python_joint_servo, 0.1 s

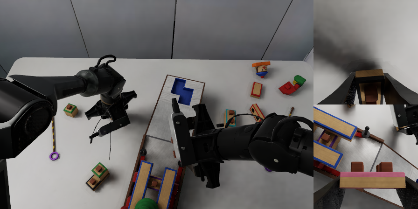R joints 52 71 -43 3 31 -57, 192 -56 189, 35 48 -80, 87 16 47, 63. L joints -28 120 -76 15 43 110, 387 156 26, 21 13 -97, -54 84 -1, 31. Camera -35 5 665, 58 1 -81, 1 -100 0
right.servo_j([0.903, 1.238, -0.759, 0.049, 0.545, -0.993])
right.gripper.move(0.063)
left.servo_j([-0.482, 2.100, -1.324, 0.260, 0.755, 1.925])
left.gripper.move(0.031)

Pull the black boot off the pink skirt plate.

right.gripper.move(0.049)
left.servo_j([-0.484, 2.117, -1.310, 0.277, 0.735, 1.906])
left.gripper.move(0.017)
